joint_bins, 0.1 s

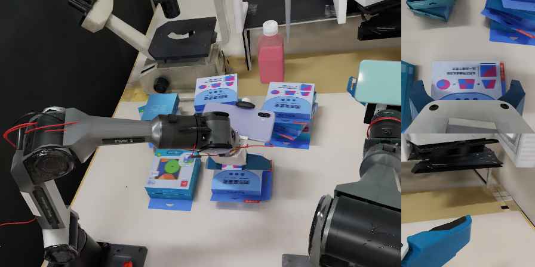R joints -19 61 -18 -13 -23 148, 370 -379 165, 93 -24 -29, -25 -97 1, 128. L joints -68 108 -78 32 57 53, 244 -48 47, 47 -4 -88, -3 -100 3, 128. Camera -256 -188 761, 62 26 -74, 16 -97 -21

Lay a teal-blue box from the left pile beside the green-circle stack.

128 128 128 128 128 128 254 138 115 134 127 128 139 252
